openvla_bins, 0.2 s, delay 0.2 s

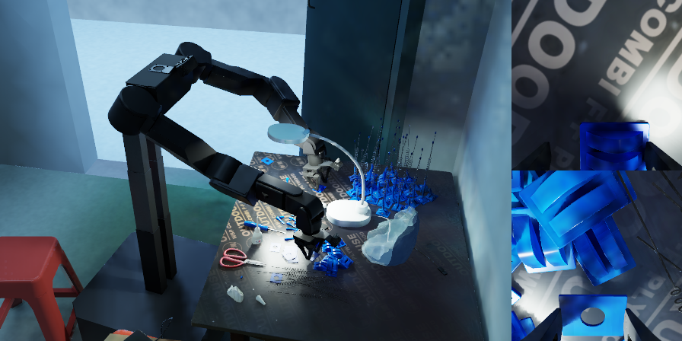R 177 261 1695, 9 86 50, -67 42 -61, 40. L 244 51 2030, 20 89 41, -60 44 -67, 61. Camera 1204, 0 -83 -56

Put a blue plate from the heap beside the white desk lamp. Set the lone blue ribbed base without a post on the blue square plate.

123 121 134 128 123 126 74 127 129 129 128 128 128 157
